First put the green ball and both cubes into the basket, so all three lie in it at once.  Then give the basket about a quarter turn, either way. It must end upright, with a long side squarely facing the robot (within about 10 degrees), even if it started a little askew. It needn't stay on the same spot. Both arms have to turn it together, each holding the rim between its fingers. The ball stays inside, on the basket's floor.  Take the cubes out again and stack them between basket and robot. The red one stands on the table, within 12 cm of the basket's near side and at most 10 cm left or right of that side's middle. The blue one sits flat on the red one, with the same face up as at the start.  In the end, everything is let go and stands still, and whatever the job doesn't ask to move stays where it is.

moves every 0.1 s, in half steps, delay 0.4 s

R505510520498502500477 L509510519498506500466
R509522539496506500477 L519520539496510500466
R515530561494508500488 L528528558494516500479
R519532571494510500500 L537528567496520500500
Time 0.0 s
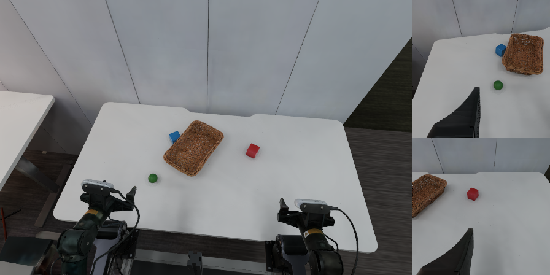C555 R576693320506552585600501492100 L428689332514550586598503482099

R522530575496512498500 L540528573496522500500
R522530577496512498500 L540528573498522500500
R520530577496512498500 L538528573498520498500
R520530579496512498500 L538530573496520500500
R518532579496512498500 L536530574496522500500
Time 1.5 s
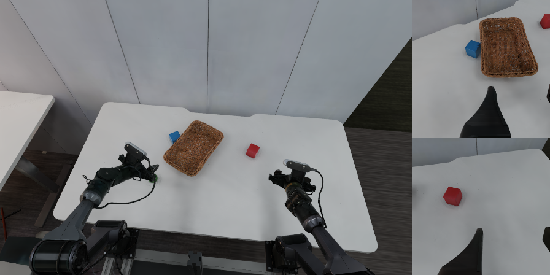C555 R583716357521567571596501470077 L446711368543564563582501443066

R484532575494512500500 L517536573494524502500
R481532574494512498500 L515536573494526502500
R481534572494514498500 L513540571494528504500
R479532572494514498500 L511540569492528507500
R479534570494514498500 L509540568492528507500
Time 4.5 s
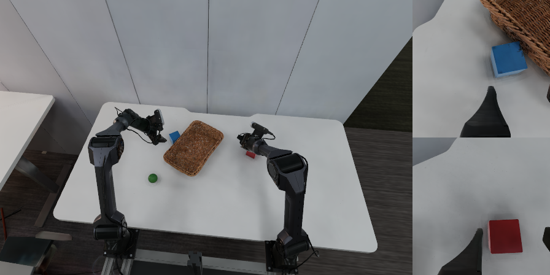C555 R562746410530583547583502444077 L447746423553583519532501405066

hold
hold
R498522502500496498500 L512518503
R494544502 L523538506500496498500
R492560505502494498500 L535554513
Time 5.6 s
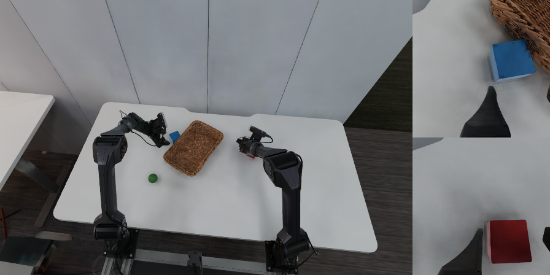C555 R562755410532582547584498446077 L451755424554582518534497406066

R494504498500498504460 L513502511506500500492
R496504498500498502460 L509496509506500502460
R496504496500500504460 L507496508504500502460
R494474498502498504460 L506496506504500502460
R494444502504498504490 L506496506504500502460
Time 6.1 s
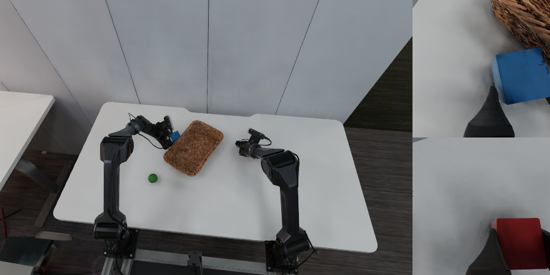C555 R562759411532582548584498447048 L457761426554582518534498406061

R494446502 L506496506504500502460
R496430502 L501498508
R500420498 L493498511
R502426498 L491498509
R502422498500502500490 L479478516
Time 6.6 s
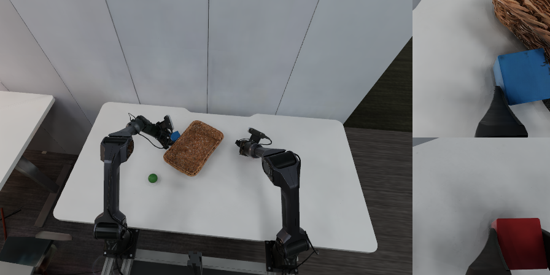C555 R561757411531582548585499447048 L457761426554582518534498406051

R502420496498502498490 L469456520504500500490
R502440498 L475432516
R500460500 L482422507
R500480500 L492420501
R500486500 L496428498502502500490
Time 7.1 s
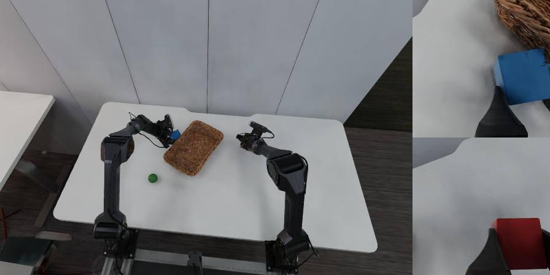C555 R561744411530582549585500447048 L457760428554582520534501406051

R498484502 L496450496
R498484502 L498462494
R500486502 L499466492498500500490
R500490502 L499466492
R500496502 L499468492
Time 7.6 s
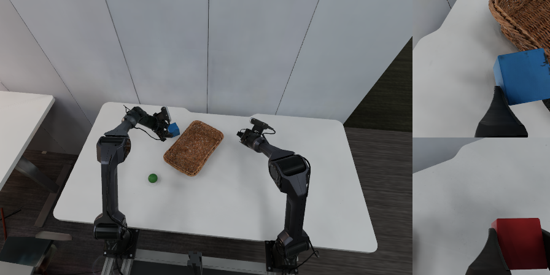C555 R561739410531582547585499447048 L455747431554582521534502406051

L501470492496500498490
L503470492
L505470492
L505470492
L504476494
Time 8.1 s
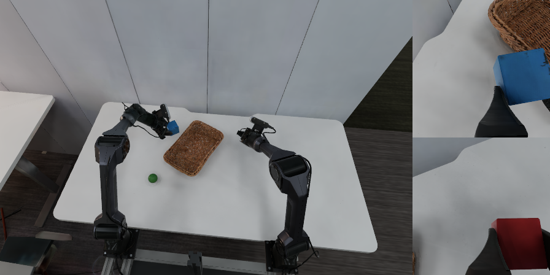C555 R561737411531582548585499447048 L455743430553582521534502406051

L504482496
L502488496
L502490496
L502488496
L502488496
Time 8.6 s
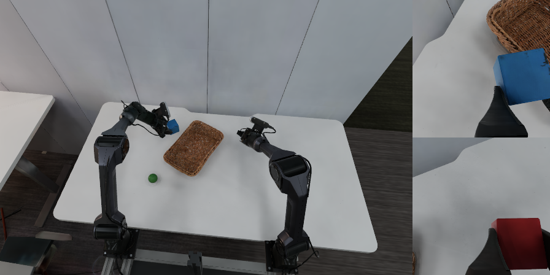C555 R561737411531582548585499447048 L455740429553582521535501406051

L502490496
L502492498
L502496500
hold
hold
hold
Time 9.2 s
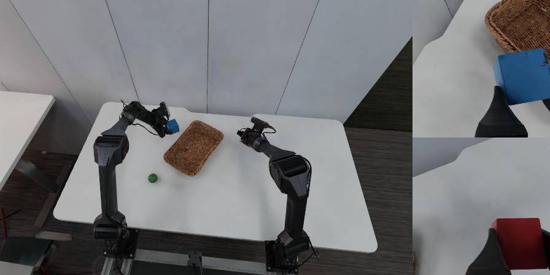C555 R561737411531582548585499447048 L455739429554582520534500406051

L522498496500490500490
L544494495500480500490
L564496493502468498490
L574500494502462498490
L574504494502458498490
L574502496502456498490
L572500497502456498490
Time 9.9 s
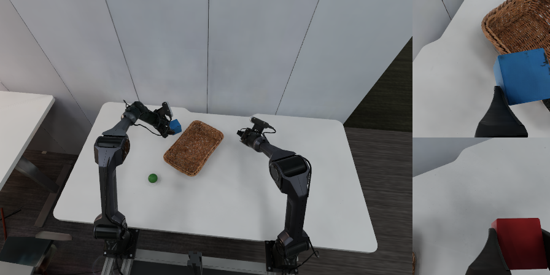C555 R561737411531582548585499447048 L460737427553582521538499408051

L570500497502458498490
L570500497502458498490
L570502495504458498490
L568516495502458500490
L566530495502460500490
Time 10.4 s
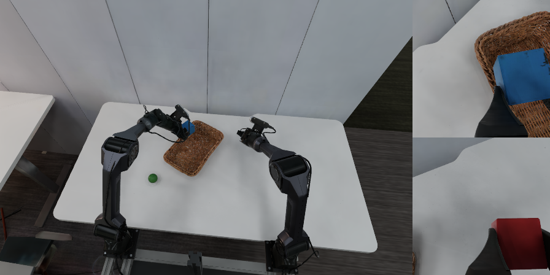C555 R561737411531582548585499447048 L477737424546582534561498421051

L548556500502470500490
L533578506502478500490
L513584511504488500490
L503580512504494500490
L501566510
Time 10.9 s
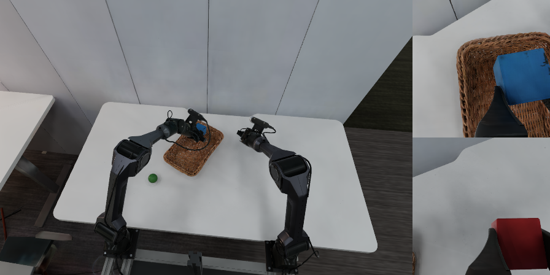C555 R561737411531582548585499447048 L492740421534583543580499439051

L501556508
R478498496500488500490 L501530508506500498518
R457494493500478502490 L503508510506500498518
R435494489500466500490 L500506506504500498515
R421496488500460500490 L498504504
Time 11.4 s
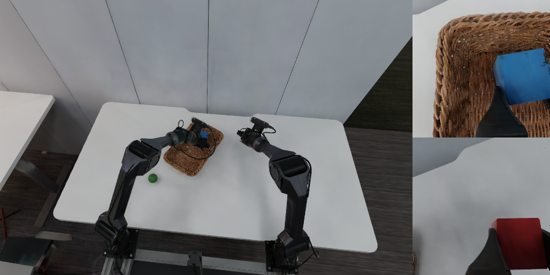C555 R561737411531582548585499447048 L494755420530584545584499446051

R421500486500460500490 L498474504504502500500
R427500487500462500490 L496444504
R439500489500468500490 L496428504506502500500
R435498487500466500490 L479430488502506502505
R429498485500462502490 L460440473498510504505
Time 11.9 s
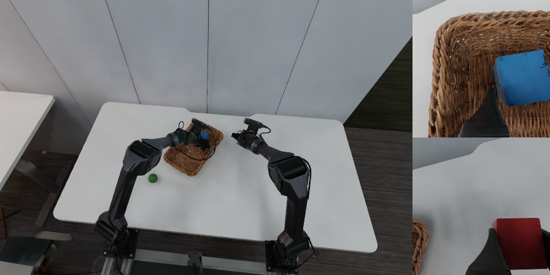C555 R553737409523582552592499460048 L495755421531583546584499446067

R441498486500470502490 L460466473496510506500
R437498487500468502490 L447494464492512507500
R431498485500466502490 L438512454493514509500
R418502482500458500490 L428518445491518511500
R412506480500456500490 L426516443491518511500
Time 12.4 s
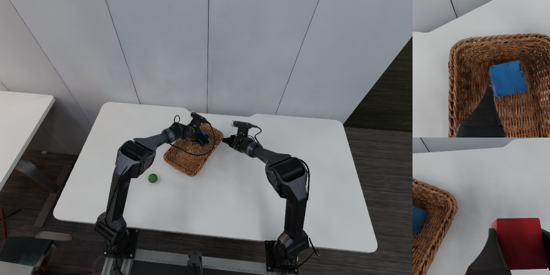C555 R540737408512582556598499482048 L494741419533582546582500442071

R412512478498454500490 L426514443491518511500
R412520478496456500490 L426514443493518511500
R412520480496456500490 L425514441491518511500
R410512483498456500490 L425514441491518511500
R411504485500456502490 L425514441491518511500
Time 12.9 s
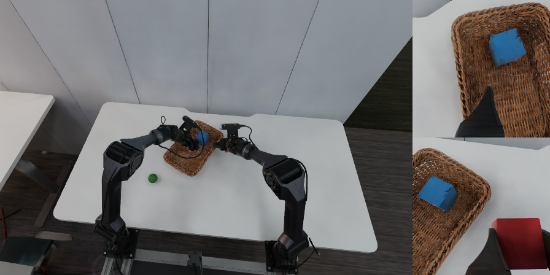C555 R527737405498582557600498506048 L482740409534586538575500434071

R409500485502456502490 L425514439491520511500
R409498485502456504490 L425514439491520511500
R409498485502456504490 L425514437491520511500
R409496487500456504490 L427514437493518511500
R411496487502456504490 L427514437493518513500
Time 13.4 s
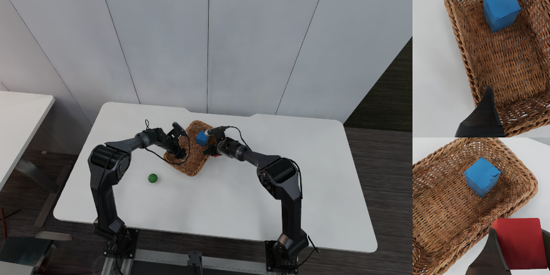C555 R512740402484584551594498534048 L469740397533590529566500425071

R413496484502456502490 L427514437491518513500
R414500480500456502490 L427514435491520513500
R441502484500470500490 L446514454493516509500
R447504486498474502490 L453516455495514508500
R451504488500476500490 L455516457495512508500
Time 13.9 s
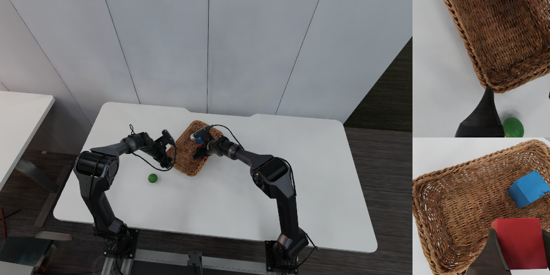C555 R495739399468584544580499560048 L455740386530593521556501417071

R449504490500474500490 L453516457495512508500
R461502489500482502490 L463516467494510506500
R469504490500486502490 L472522474494508506500
R475504494500490502490 L478530478494506504500
R476504496502490502490 L480532479496506504500
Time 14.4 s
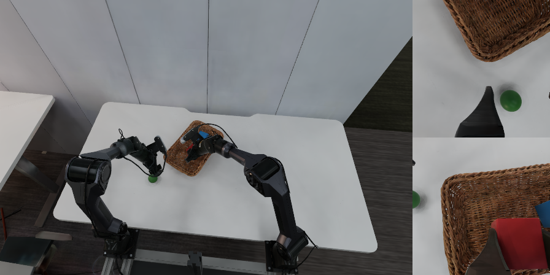C555 R484740397459584536565500576048 L445740378527595516548501412071

R478502496502492504490 L481532483496504504500
R479502494502492504490 L483532485496502504500
R480502496502494504490 L483532489
R480500497502494504490 L483532489
R478498500502494504490 L483532489496500502500
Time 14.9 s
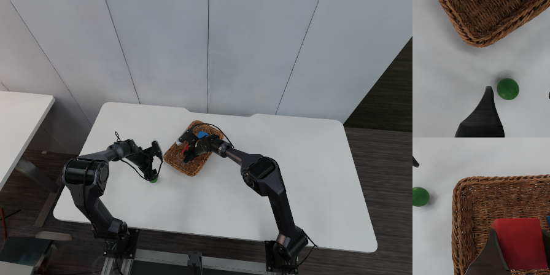C555 R479740397456584532558499581048 L442742373525596513543500410071

R482498499502496504490 L485526491
R486498499 L487520493
R490500497 L492518495
R492498497 L492516495
R492498497 L492516495
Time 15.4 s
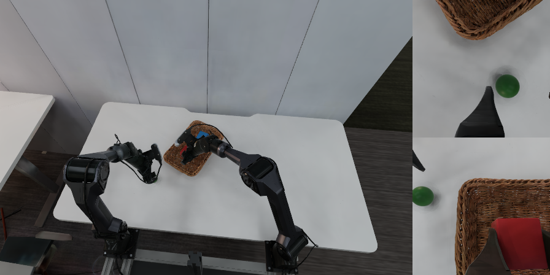C555 R477741396454583531555499583048 L440746372525596511542500409071

R492498497 L492516495
R492498499 L494514494
R496498500 L496508496
L498504498
hold
hold
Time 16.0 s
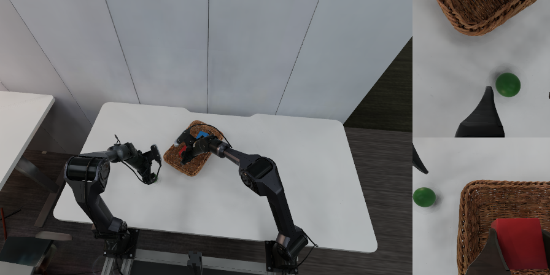C555 R476741396453583530555500584048 L439747371524596510542499409071

hold
hold
hold
R500524500 L498524500
R498546500498502498490 L498548500
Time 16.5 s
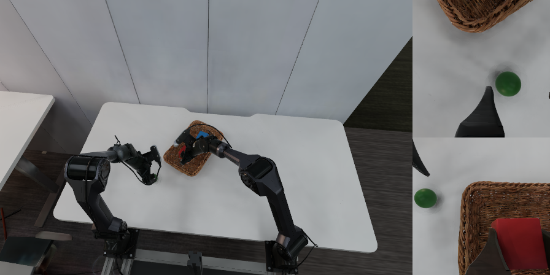C555 R475741396453583531554500584048 L439748371524597510542499409071

R498562500 L496564500
R500568496 L496568502500498500500
R500556496 L496556504
R500546498 L498544506
R500526498500500500521 L500524506502500500485
R502510498500500500521 L500510504502500500485
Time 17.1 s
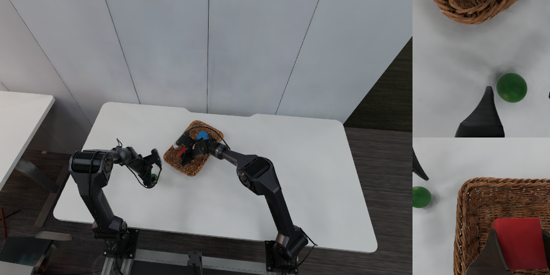C555 R475747396453583531555500583048 L439756371524597509542498409071

R504506498500500500517 L500502502502500500460
R504506496 L500500500500500500460
R504476496 L500500500500500500460
R504446498500500500500 L500498500500500500460
R504424498502500500500 L500498500500500500460
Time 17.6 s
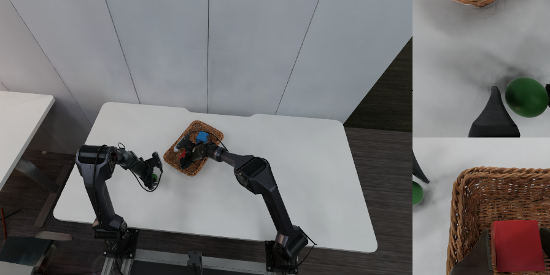C555 R474753397453582532555500583066 L438763372524597511543500410051

R508430501502500500493 L504470506502500500460
R514448501500500498493 L507440512504500500490
R514472499498500498495 L507438510
R518482499 L519432517502498498490
R518482501 L530432520
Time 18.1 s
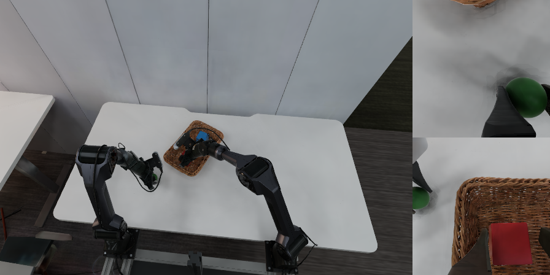C555 R474745397452581533556499583065 L438762372524596511544500410044

R518482501 L536432521500498498490
R518484503 L531444516
R518490501496502496500 L529456512500498498490
R516494501496502494500 L527464510
R514496501496502494500 L525466510498498500490
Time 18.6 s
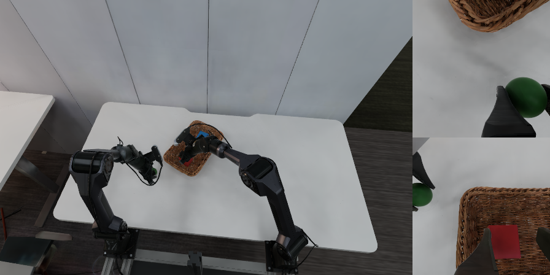C555 R475739397451581534555499583060 L440751375523596514545502411044

R514498501496502496500 L523468510
R514498501 L521472508
R516500501 L519474509
R516500499 L519476509
R514500497496500496500 L519474509500500498490
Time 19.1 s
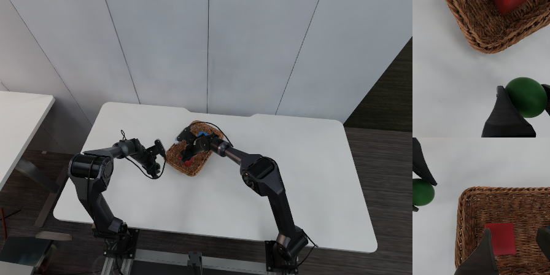C555 R476738397452581533556499583060 L444745378523596513547501412044

R514500497496500496500 L517476507
R512502495496500496500 L512480505
R512500497 L508484503
R510500499 L508486501
R510500499 L508486501
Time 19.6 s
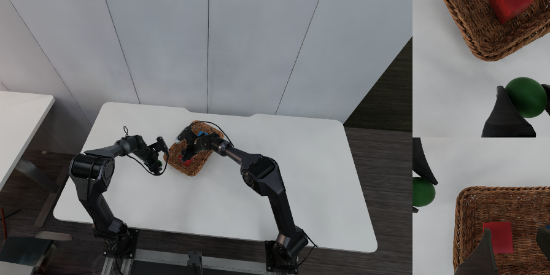C555 R477738398453582533556499583060 L446742379523597513548500412044

R506500500 L508486501
L506490502
L504494502
hold
hold
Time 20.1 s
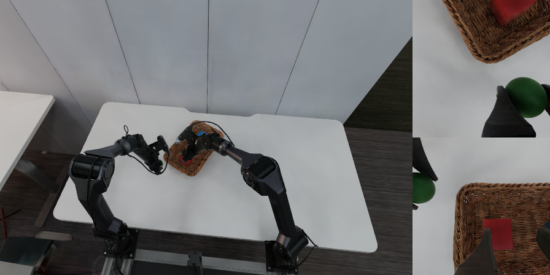C555 R478738398453583531556500583060 L447741379523597512548500413044

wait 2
R521498512500506498500
R540496523498510496500
R561498534498516496500 L517506513498494500490
R571502537496518494500 L536512525496486500490
R573506537496518494500 L553512540496480500490
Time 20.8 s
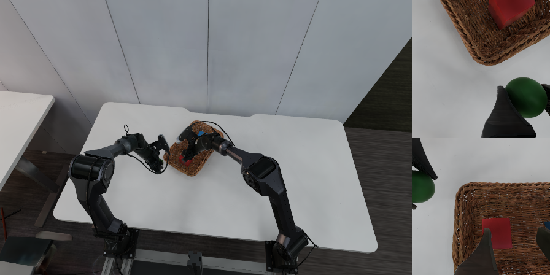C555 R478738398454583532556500583060 L448740380523596513548500412044

R575510535494518494500 L560512546496476500490
R575516535494518494500 L562510550496474500490
R577518534492520495500 L562508552496474500490
R575524535491520493500 L562508550496474500490
R575528535489518493500 L562508550498474500490
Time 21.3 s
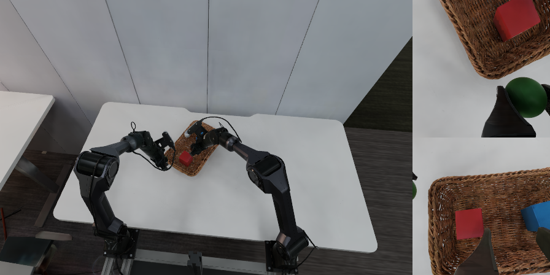C555 R490737405460585535565499576060 L454740384522596514554500416044

R575530535489518493500 L562508550498474500490
R575532535489518493500 L562508550498474502490
R575528535489518493500 L562508550496474502490
R573522537492518495500 L562508550496474500490
R575518537492520495500 L560516548498476500490
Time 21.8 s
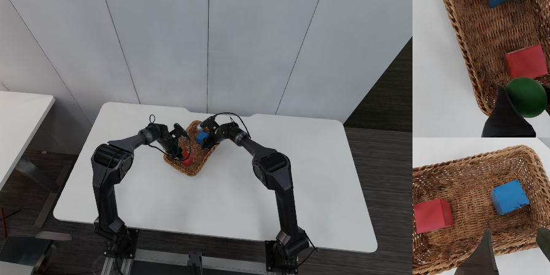C555 R506739412468588536574500567060 L468741395520597517567499426044

R575518537492520495500 L560522548498476500490
R550510524494514496500 L545548537498482500490
R525504510498506498500 L530568526498486502490
R506502502 L513580511498492502490
R494500498 L507580510
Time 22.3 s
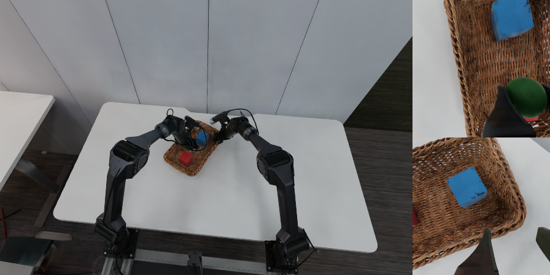C555 R521742420476590535582500557060 L481741406516597519579499439044

R494498498 L505566510
R494498498 L503558508
R494498500 L500536506504500498518
R494498500 L500514506504500498518
R494498500 L500504506504500498516
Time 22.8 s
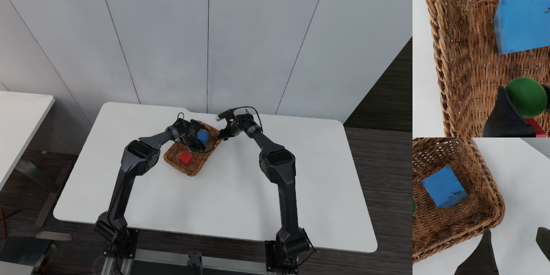C555 R527742423479591535585499552060 L486754409513597518584499445044

R494500498 L500502506
R494502498 L500472506
R494502498500500502500 L500442506504500498500
R494502498 L500428506
R496502498 L484422497506488498500
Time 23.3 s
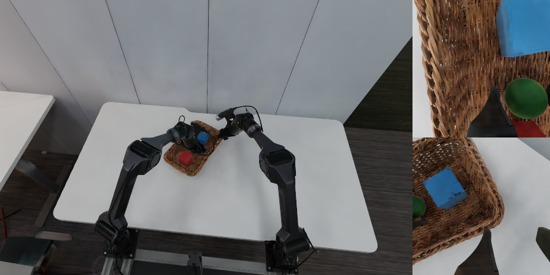C555 R527741423479591535585499552060 L486758410514597519584499445060

R496502498 L465428487504478498500
R496502498 L463450485502478498500
R492512503500498500500 L448478478502470498495
R486522505498500500500 L434500473502462500495
R485520511 L424508472502454498500
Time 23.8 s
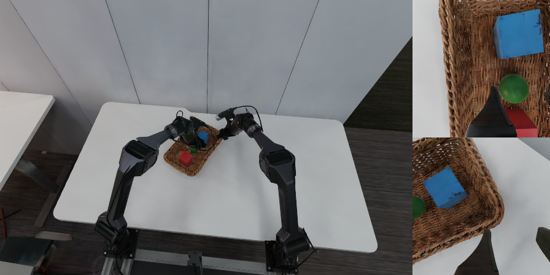C555 R527741423479591535585499552060 L486746410515596522585499448060

R483516513 L420508476506450498500
R483508515 L420504478508450495500
R483506513 L422504478508450497500
R485506513 L426504479508454497500
R487508509 L435502483508458497500
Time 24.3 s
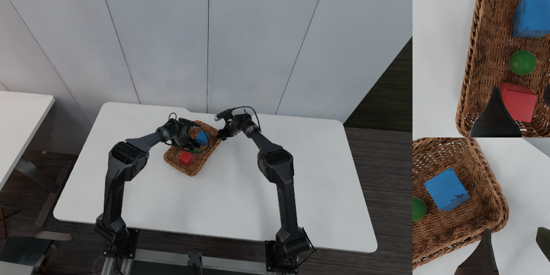C555 R525743424478591535585500553060 L476742403509596525595500468056

R490508507 L445502486508466497500
R496508504 L465502495506478498500
R498504504 L472504496504484498500
R498500504 L474504496504486498500
R498498504500500498500 L473506494504484498500
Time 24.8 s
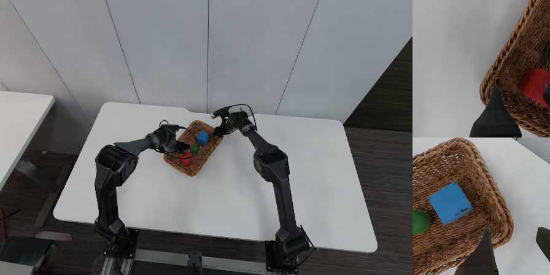C555 R521743427478591536585500552060 L461741397499595530600501500056

R496498504 L474506496504486500500
R498500504 L478506496502488500500
R498498504 L478506496502488500500
R498500502 L478506496502488498500
R500502502 L478506496502490498500
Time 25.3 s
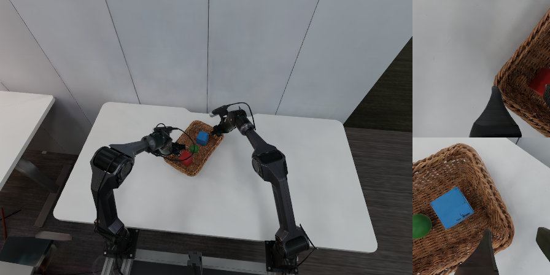C555 R519742429478591536585500552060 L456741395496595532599500512056

R500504500 L484504499502494498500
R502506500 L490504503
R504508498 L494504504
R504508498 L494504502
R504508498 L494504502
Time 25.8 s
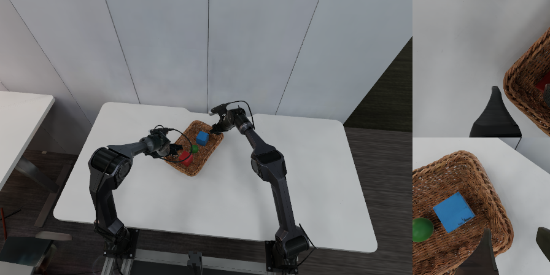C555 R518740430478590536585500552060 L453742394493595532598501520056

R504508498 L494504502
R504508498 L496502502
R502504500
hold
hold
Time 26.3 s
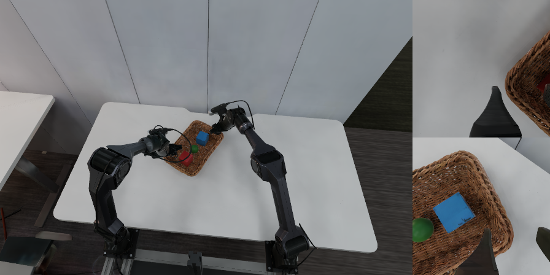C555 R518740430478591536585500552060 L452742394493595532598500520056

hold
hold
R500522500 L500526498498500502500
R502544500 L498552496
R502558500 L500564496
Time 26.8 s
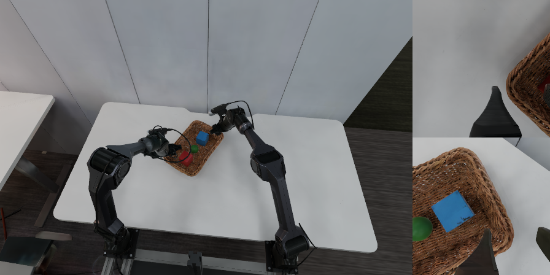C555 R519741430479591535585500553060 L452742394493594532598500520056

R502564502 L500568496
R502544504 L502546498
R502532506 L502534500
R502526506 L502530498
R503516508504498502480 L502522498500500502484
R504510506504498502480 L502514498500500502484
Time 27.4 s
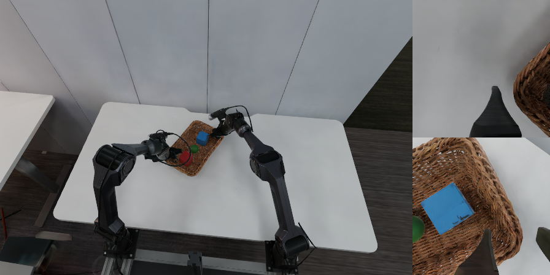C555 R519749429479592534585500552060 L452750394493594533598500521056

R504504506502498502460 L502506500500500500460
R502500504502500502460 L502504500500500500460
R502498504502500502472 L502502498500500500472
R500498502502498500481 L502502498498498500479
R500480502502498500481 L502484498498498500479
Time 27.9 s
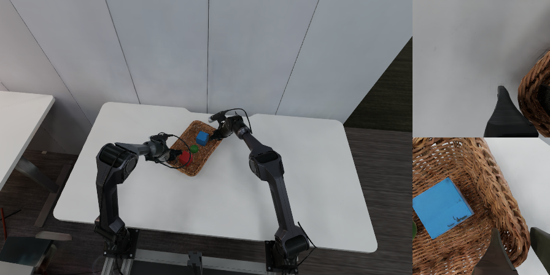C555 R518753429479591535585499553035 L451753395492594534598500521035

R500462502502498500481 L502464498500498500479
R500464500 L502466498
R500468500 L502472502500494498490
R500476500 L502482504500494498490
R500482500 L502488504500494498490
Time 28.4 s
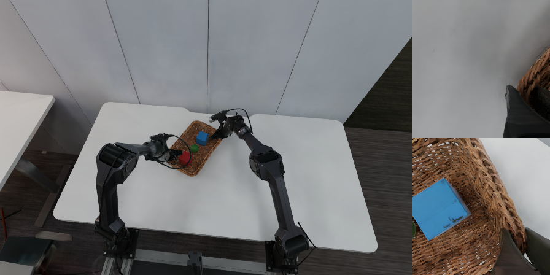C555 R519753430479591535585500552020 L452753394493594534598501518021

R500482502 L502488506502494498490
R500482502 L502488506502494498490
R498484502 L502490506502494498490
R500486502 L502492506502494498490
R498492500 L502496502500494498490
